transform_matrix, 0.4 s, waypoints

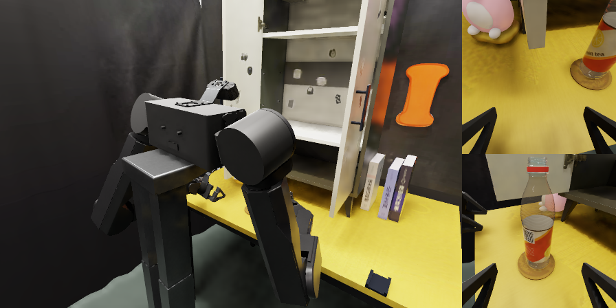R 519 53 125, 37 92 -14, 93 -37 0, 96. L 435 297 91, 87 -5 -50, -6 -100 -1, 99. Base. Camera -249 -508 663, 65 68 -34, 72 -70 0
right matrix: 0.049 0.929 0.368 0.519 0.133 -0.371 0.919 0.053 0.990 0.004 -0.142 0.125; gripper: 0.096
left matrix: 0.497 -0.064 0.865 0.435 -0.037 -0.998 -0.053 0.297 0.867 -0.005 -0.499 0.091; gripper: 0.099
base: 0.000 0.000 0.000

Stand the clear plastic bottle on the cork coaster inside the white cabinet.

right matrix: 0.063 0.930 0.362 0.558 0.127 -0.368 0.921 0.159 0.990 -0.012 -0.142 0.110; gripper: 0.092
left matrix: 0.497 -0.064 0.865 0.435 -0.036 -0.998 -0.053 0.297 0.867 -0.004 -0.499 0.091
base: 0.000 0.000 -0.001
